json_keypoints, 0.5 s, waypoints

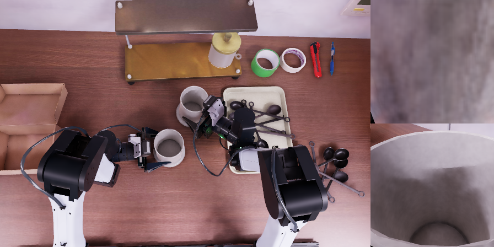R 440 -73 69, 61 74 -28, 77 -64 -3, 93. L 314 17 52, 9 -100 -4, -100 -9 -1, 84. Camera 150 2 864, 29 -5 -96, -1 -100 5
{"right": {"points": [366.4, -162.4, 102.3, 396.4, -37.1, 70.9, 482.8, -109.6, 67.1]}, "left": {"points": [303.3, 136.6, 56.7, 262.1, 12.6, 51.1, 365.6, 21.7, 52.0]}}

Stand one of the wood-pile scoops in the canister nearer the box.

{"right": {"points": [249.9, -288.0, 177.9, 315.1, -188.4, 119.0, 370.8, -287.6, 123.0]}, "left": {"points": [303.3, 136.6, 56.7, 268.9, 13.2, 51.1, 358.7, 21.1, 52.0]}}
